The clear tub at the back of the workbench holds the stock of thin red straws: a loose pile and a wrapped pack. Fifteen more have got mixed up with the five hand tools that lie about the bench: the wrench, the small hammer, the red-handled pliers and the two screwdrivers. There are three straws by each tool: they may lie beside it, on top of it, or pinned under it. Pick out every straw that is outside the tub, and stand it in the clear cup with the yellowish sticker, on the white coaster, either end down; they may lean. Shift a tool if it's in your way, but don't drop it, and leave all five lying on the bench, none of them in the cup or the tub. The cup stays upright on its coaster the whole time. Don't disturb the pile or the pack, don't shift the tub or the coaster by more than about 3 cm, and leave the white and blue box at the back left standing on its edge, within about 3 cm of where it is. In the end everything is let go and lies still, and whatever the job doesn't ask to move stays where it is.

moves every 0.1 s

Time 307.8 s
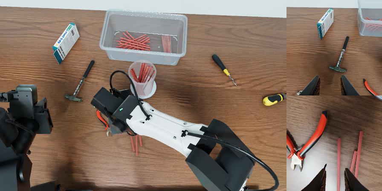C566 R486699317494596528598500522022 L430655318502548588600498499023

R505493503502503501500
R502494502
R500496501
hold
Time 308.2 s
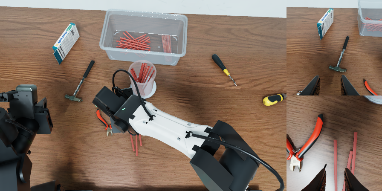C566 R487697318494595530598500520022 L430655318502548588600498499023

hold
hold
R501492492502501502500
R503485485504503504500
R507483471506507505500
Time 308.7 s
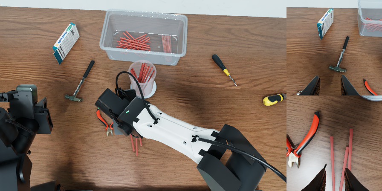C566 R489694315493594532599502517022 L430655318502548588600498499023

R507486459507509505500
R510495452506511503500
R512501454505514502500
R512512464504513499500
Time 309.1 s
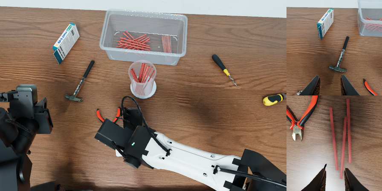C566 R491692300492592539599504510022 L430655318502548588600498499023

R513521473502512496500
R510518485501509495500
R506512493501506496500
R503509497501503497500
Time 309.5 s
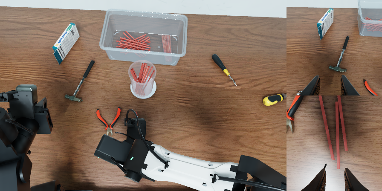C566 R493694295496591541600504501022 L430655318502548588600498499023

R503509497500501496500
R502509496499500496500
R501509496499499496500
R501508497499499496500
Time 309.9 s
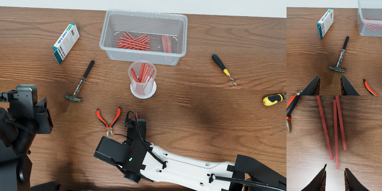C566 R494696295498591541600502500022 L430655318502548588600498499023

R501505498
hold
hold
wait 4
R498507500
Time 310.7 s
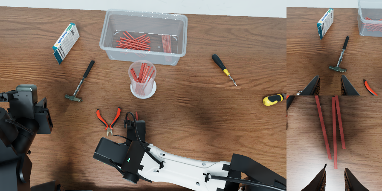C566 R494697294500591541600500500022 L430655318502548588600498499023

R497516500500498500500
R499525500
R504531498500497499500
R507529497500498498500
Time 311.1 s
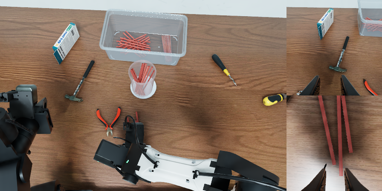C566 R493704295498591541600502501022 L430655318502548588600498499023

R508524496499498497500
R507519497
R507516497
R506511497
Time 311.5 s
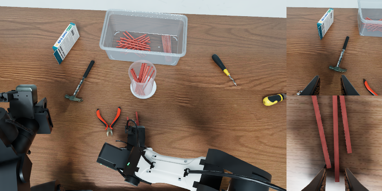C566 R494710294499591541600501501022 L430655318502548588600498499023

R505507498
R503504499
R502504499
R503504499
R503504499
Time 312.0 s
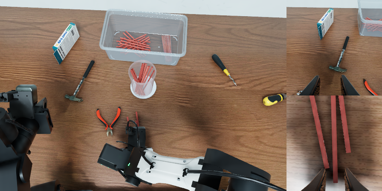C566 R494711294499591541600500502022 L430655318502548588600498499023

R503503499
R502502499
R502502499
R502501499
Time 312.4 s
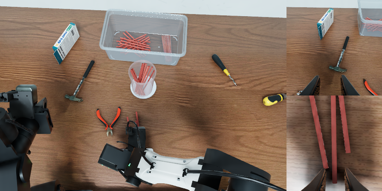C566 R494711294499591541600500502022 L430655318502548588600498499023

R502501499
R502501499
R502501499
R501501499500500500477
R502501499500500500477
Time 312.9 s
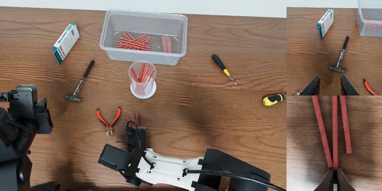C566 R494711294498591541600501503004 L430655318502548588600498499023

R503501499500500499494
R503501499
R502501499
R502501499
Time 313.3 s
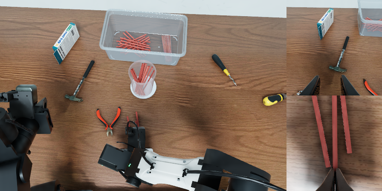C566 R494711294498591541600501503003 L430655318502548588600498499023

R492481503501500504498
R482462506502500508498
R481448506502500508498
R475437508503500512498
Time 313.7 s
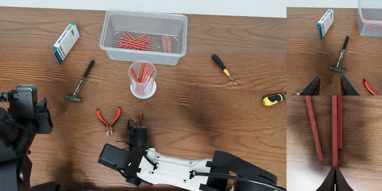C566 R496705293502592540600497503003 L430655318502548588600498499023

R477427511501503515498
R482422511497506516498
R484425515491511520498
R486431518486515523498
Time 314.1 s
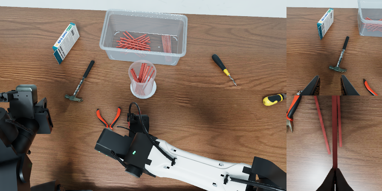C566 R496686296498594535600504496003 L430655318502548588600498499023

R489443517481518524498
R489450515479519524498
R488454515478519525498
R487456516478519525498
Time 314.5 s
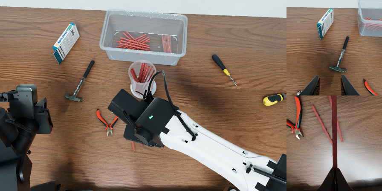C566 R499675301488598516595516472003 L430655318502548588600498499023

R485456519478519525498
R484456521479519525498
R483456525479519526498
R484455527479520526498
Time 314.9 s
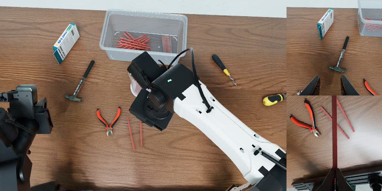C566 R499665309471596499582524448003 L430655318502548588600498499023

R484457529480519526498
R485458530481519525498
R486460530481518525498
R487461531482518524498
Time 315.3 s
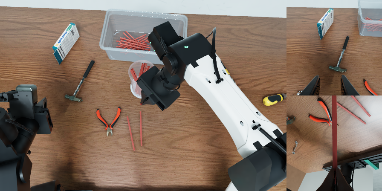C566 R499658319452587488563525427003 L430655318502548588600498499023

R487463531483517523498
R488464531484517522498
R489465531485516522498
R490466531485516521498
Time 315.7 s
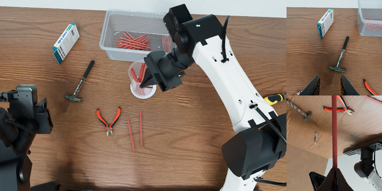C566 R498653329436575485545520413003 L430655318502548588600498499023

R491467531486516521498
R492468531486516521498
R493470531485515520498
R493471533486515520498
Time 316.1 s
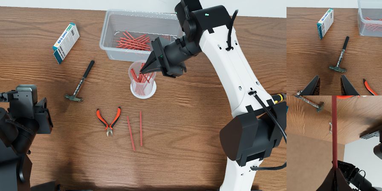C566 R498649338423562486527512404003 L430655318502548588600498499023

R494474533486515519498
R495476530486514519498
R496479524486512516498
R497484517486510514498
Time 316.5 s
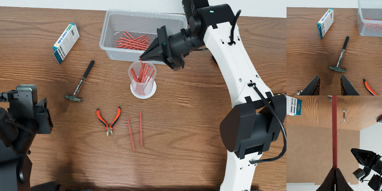C566 R497647347414550491512504401003 L430655318502548588600498499023

R498487510490506510498
R499489504492503507498
R499489503495502506498
R499490503497501506498
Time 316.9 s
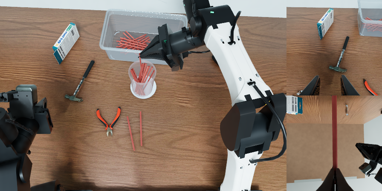C566 R497647348412546492508498400003 L430655318502548588600498499023

R500490503498501505498
R500490503499501505498
R500491503500500504498
R500493502
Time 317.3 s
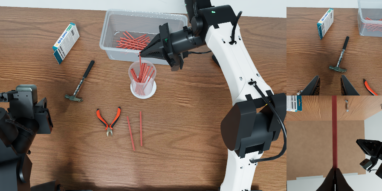C566 R497646348410543491508496400003 L430655318502548588600498499023

R500495502
R500494502
R500495501
R500497500
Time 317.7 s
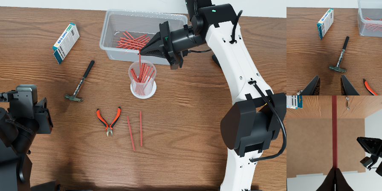C566 R497645349410542491508497400003 L430655318502548588600498499023

hold
hold
R500510500 L508501497499499500500
R500520500 L517502495497498500500
R501538498 L530507491494496499500
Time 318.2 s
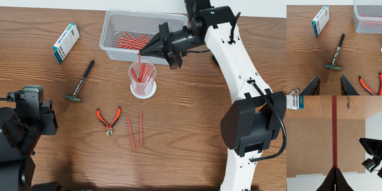C566 R497648350409542492508498400003 L436657317505552586600498495023

R501549495 L534509488492492499500
R502551494 L538515485490487499500
R502548493 L538518486490481499500
R502542493 L539522490491477497500
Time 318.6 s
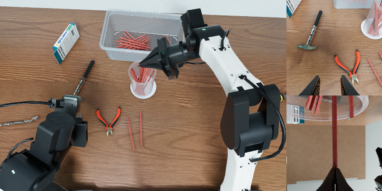C566 R497665350409542492508498400003 L456666309507567574600500490023

R502538493 L540520493493475495500
R502531494 L545519495495476493500
R502528494497501499498 L551521496495478490500
R502521495497501499498 L554527495493480490500
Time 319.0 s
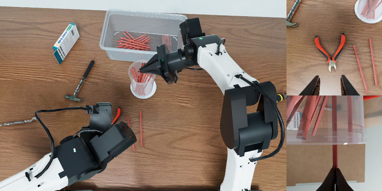C566 R497672350409541493508500400003 L474677305496578563600502505023

R502516494496500498498 L556533492491483490500
R502511495496500498498 L550532492492485490500
R501511496497500499498 L546532491491488491500
R501509497 L534525492492491492500
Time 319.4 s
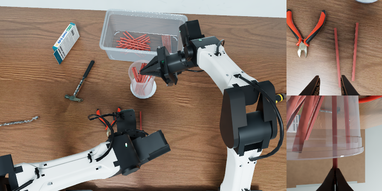C566 R497673349409542492508499400003 L489689302491584554598499517023

R501508497 L527520492493493494500
R501508497 L509517491495496498500
R501506498 L495517489496498502500
R501504498 L492512492497499502500
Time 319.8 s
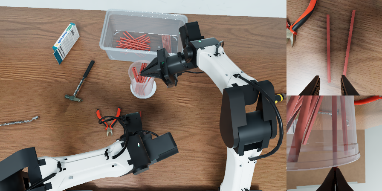C566 R497675349410542491508497400003 L492694300490587549598499522023

R501502499 L491510493498499503500
L495507495
L495507495
L495506495
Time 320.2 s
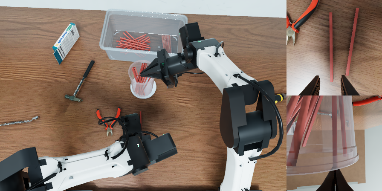C566 R497675348410542491508497400003 L491695300490587548597499522023

L495506495
L496505496
L497504497
L498502499
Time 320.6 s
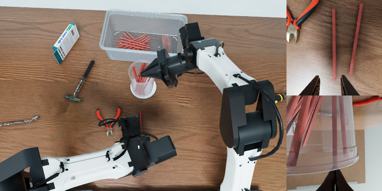C566 R497675348410542491508497400003 L490696299489587548597500522023

hold
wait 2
R500500500500501499519 L503508502
R500500500500501499519 L507516504
R502479502504500500513 L507525504
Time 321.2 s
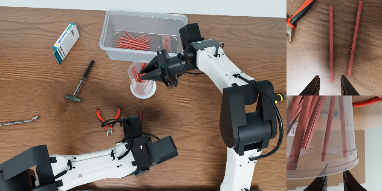C566 R497676348410542491508497400020 L492700300489587548597500522023

R503458505508500501500 L503528503
R512453502514498497500 L499524500
R520454499521496494500 L497519499
R524461496526494490500 L497515498
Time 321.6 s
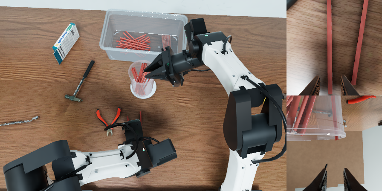C566 R502669346412547491509498400020 L492708300488587548597501522023

R523469497530492488500 L498513498
R523477495530491485500 L499508499
R525482493530490482500 L500504500
R530485491530489480500 L500502500
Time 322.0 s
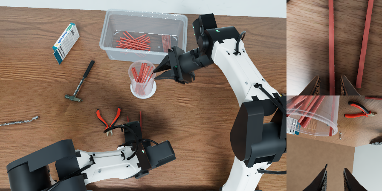C566 R509665343421561495519517403020 L491710299488587548597501522023

R533488488530488478500 L500502500
R536493486529488476500 L500502500
R537497483527488475500 L500502500
R538495484527488475500 L500502499
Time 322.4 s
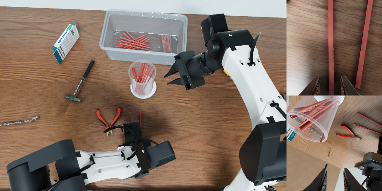C566 R518664338436577504536534413020 L491710299488587548597501522023

R539492486528488475500 L500502499
R539489487529487474500 L500502499
R539488488529487474500 L500502499
R539488489529488474500 L500502499
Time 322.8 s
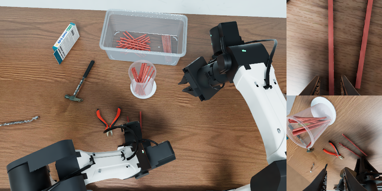C566 R529662332454587519555544429020 L491710299488587548597501522023

R539488489529488474500 L499502499
R540488488528488474500 L499502499
R540488488528488474500 L500502499
R540489489528488474500 L500502499
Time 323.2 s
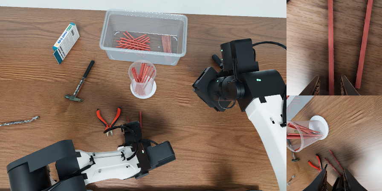C566 R539659327471587539573547450020 L491710299488587548597501522023

R540489488527489473500 L500502499
R540490487526489473500 L499502499
R540490487526489473500 L500502499
R540490487526489473500 L499502499
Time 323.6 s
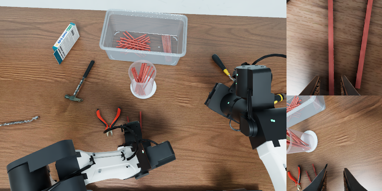C566 R550657323485578561587539471020 L491710299488587548597501522023

R539491486525489473500 L500502499
R537493486525489473500 L500502499
R535495486524488473500 L500502499
R530497486521488475500 L500502499
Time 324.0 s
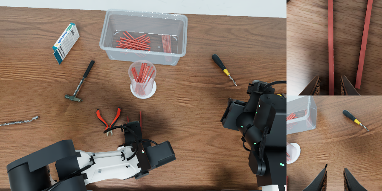C566 R563655318498561579597521486020 L491710299488587548597501522023

R523498487518488477500 L499502499
R512499491514488482500 L500502499
R506500494510489486500 L500502499
R500499496506491492500 L500502499
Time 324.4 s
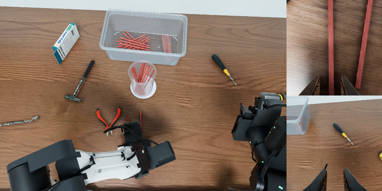C566 R569656315502549587600505495020 L491710299488587548597501522023

R496497498504493495500 L500502499
R494495499503495498500 L500502499
R496495500503497499500 L500502499
R497495500503498499500 L500502499
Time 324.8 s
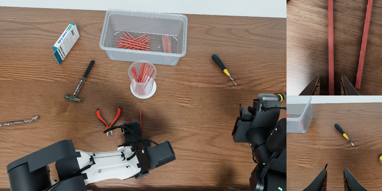C566 R569656314500548588600503499020 L491710299488587548597501522023

R497495499502498499500 L500502499
R498497499 L499502499
R499498500 L500502499
R499498500 L500502499
